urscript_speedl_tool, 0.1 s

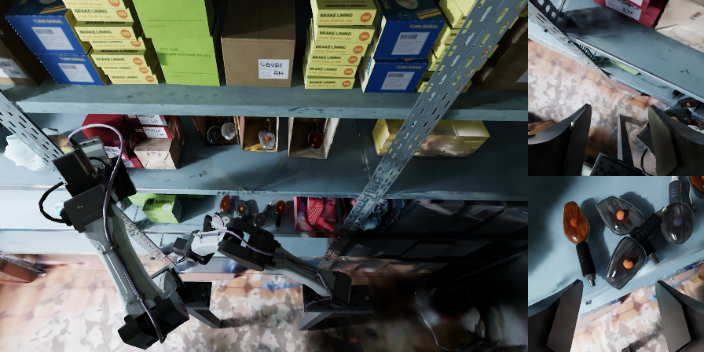R -141 1042 425, 36 41 84, 90 7 -42, 76. L -390 661 383, -31 64 70, 92 0 40, 59. Camera 1143, 0 84 54, 100 -1 0

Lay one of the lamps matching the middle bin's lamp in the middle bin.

speedl(in_tool([0.004, 0.001, 0.000, 0.00, -0.04, -0.02]), a=5) # right
rq_move(33) # right
speedl(in_tool([0.000, 0.000, 0.000, 0.00, 0.00, 0.00]), a=5) # left
rq_move(81) # left
